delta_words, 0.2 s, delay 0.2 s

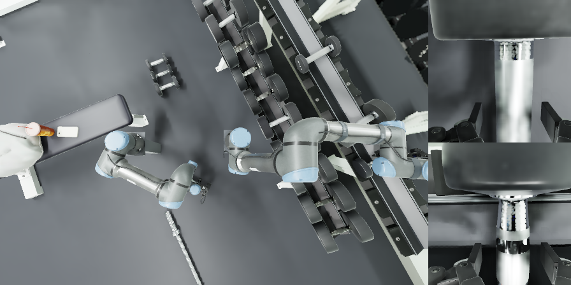R 870 927 -1, 24 96 12, 45 0 -89, 64. L -130 1658 -217, 0 100 0, -44 0 -90, 63. Camera 1708, 1 99 10, 100 -1 0

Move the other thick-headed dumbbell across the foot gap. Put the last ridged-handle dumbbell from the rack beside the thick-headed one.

R down 4 tipaway 0 close 5 L right 0 tipaway 0 close 3
